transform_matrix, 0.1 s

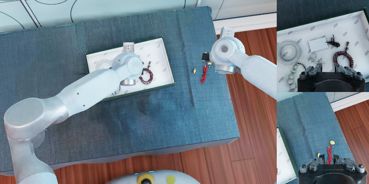R 544 -311 128, 27 -7 -96, -34 -94 -3, 20. L 568 -14 48, 26 -8 -96, -18 -98 3, 27. Camera 133 25 1274, 28 -4 -96, -14 -99 0
right matrix: 0.900 -0.341 0.270 0.544 -0.334 -0.940 -0.071 -0.311 0.278 -0.027 -0.960 0.128; gripper: 0.020
left matrix: 0.950 -0.175 0.259 0.568 -0.161 -0.984 -0.076 -0.014 0.268 0.031 -0.963 0.048; gripper: 0.027

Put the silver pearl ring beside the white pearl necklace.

right matrix: 0.900 -0.341 0.270 0.544 -0.335 -0.940 -0.069 -0.312 0.278 -0.028 -0.960 0.128
left matrix: 0.913 -0.310 0.264 0.572 -0.293 -0.950 -0.103 0.007 0.283 0.016 -0.959 0.048; gripper: 0.028
